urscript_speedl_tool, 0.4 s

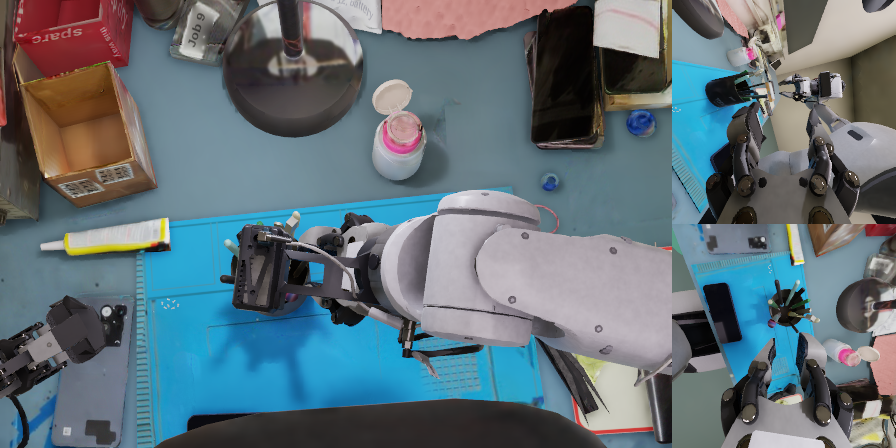R -17 823 148, -50 85 15, 12 -11 99, 29. L -231 804 93, 85 -4 53, 8 -98 -19, 59. Camera 1022, 0 97 23, 100 0 0

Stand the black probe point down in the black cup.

speedl(in_tool([-0.007, 0.000, -0.010, -0.02, 0.00, 0.01]), a=5) # right
rq_move(128) # right
speedl(in_tool([0.000, 0.000, 0.000, 0.00, 0.00, 0.00]), a=5) # left
rq_move(128) # left
